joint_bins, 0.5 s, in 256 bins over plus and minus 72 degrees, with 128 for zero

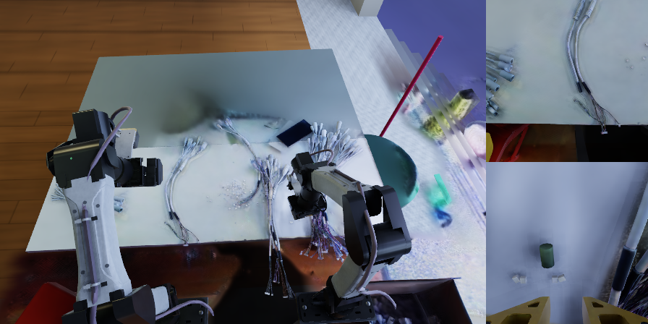R joints 10 97 56 -50 0 -2, 269 -179 39, -2 0 -100, 21 -98 0, 18. L joints 13 76 97 -84 6 12, 270 277 317, 46 1 -89, 1 -100 -1, 94. Camera -113 25 908, 57 -2 -82, -5 -100 -1

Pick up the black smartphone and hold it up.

127 132 136 123 128 127 51 128 128 128 128 128 128 255
